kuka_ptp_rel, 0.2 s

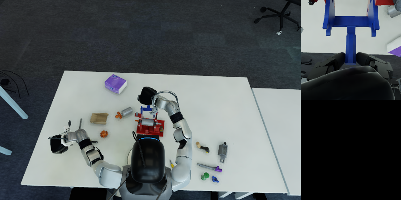R joints -92 -26 41 44 -70 -42 5, 434 1 212, 59 -14 -80, 11 99 -9, 18, tips -14 72 128, -14 99 126, -50 43 60. L joints -38 39 30 38 66 74 -21, 223 466 47, 31 2 -95, -11 99 -1, 44, tips 9 56 126, 11 109 133, 45 40 55. Camera -152 3 1053, 56 -1 -83, 2 -100 3

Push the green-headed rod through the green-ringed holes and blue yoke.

R: PTP_REL {A1 1.50, A2 -0.58, A3 -0.15, A4 -1.84, A5 -0.02, A6 1.34, A7 -0.06}
R: GRIP(0.0)
L: GRIP(42.4)
